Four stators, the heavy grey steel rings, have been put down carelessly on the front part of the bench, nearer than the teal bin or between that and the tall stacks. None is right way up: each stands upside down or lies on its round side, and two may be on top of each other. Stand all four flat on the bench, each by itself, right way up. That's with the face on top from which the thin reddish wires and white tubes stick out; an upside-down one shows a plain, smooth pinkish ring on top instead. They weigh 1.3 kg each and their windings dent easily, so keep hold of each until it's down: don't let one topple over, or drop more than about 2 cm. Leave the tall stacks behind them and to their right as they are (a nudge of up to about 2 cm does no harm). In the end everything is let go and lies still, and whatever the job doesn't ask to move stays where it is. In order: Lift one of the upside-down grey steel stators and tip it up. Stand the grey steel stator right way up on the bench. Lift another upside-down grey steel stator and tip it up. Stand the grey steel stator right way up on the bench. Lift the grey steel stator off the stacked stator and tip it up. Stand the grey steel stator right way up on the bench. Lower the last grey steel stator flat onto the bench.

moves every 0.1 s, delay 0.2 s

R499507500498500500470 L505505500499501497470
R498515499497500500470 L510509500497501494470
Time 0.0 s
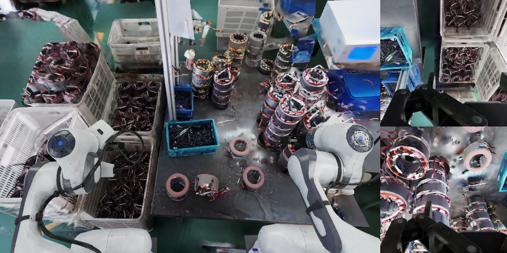C555 R605692369498587550400499499088e593651218 L422694364498588547400499498088e440651214

R496533499493500500471 L523520500494503487471
R495548499490500499488 L535530500491505481487
R493567500485500499500 L550543500488507473500
R491581501482500498500 L561551501486509468500
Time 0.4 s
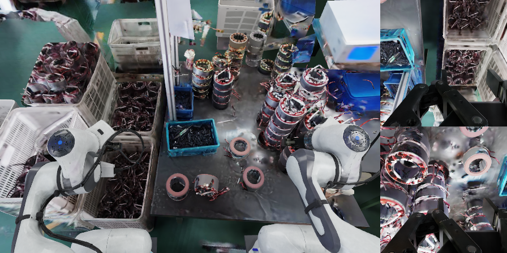C555 R604697368498589546400498499058e593650220 L424697364502589545400503498058e439650216

R490591502480500498500 L567556501484510464500
R489596503479500498500 L569558501483511462500
R488597503479500498500 L568557501483511462500
R488596503478500498500 L566557503483510463500
